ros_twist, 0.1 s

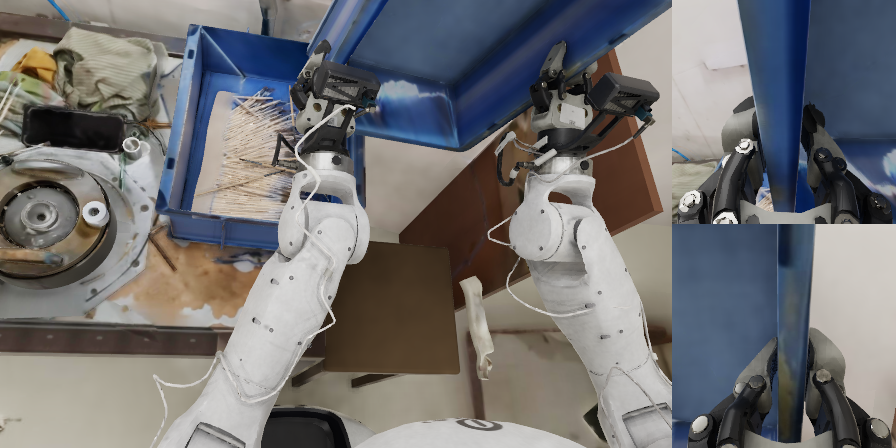R 591 -213 436, 93 1 37, 6 -99 -10, 13. L 599 89 347, 98 1 22, 4 -99 -15, 19. Camera 132 208 850, 39 -22 -89, -1 -97 24

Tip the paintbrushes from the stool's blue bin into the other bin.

right_twist: {linear: {x: -0.022, y: -0.125, z: -0.025}, angular: {x: -0.09, y: 0.33, z: -0.11}}
right_gripper: {position: 0.000}
left_twist: {linear: {x: -0.021, y: -0.131, z: -0.059}, angular: {x: -0.08, y: 0.35, z: -0.12}}
left_gripper: {position: 0.000}
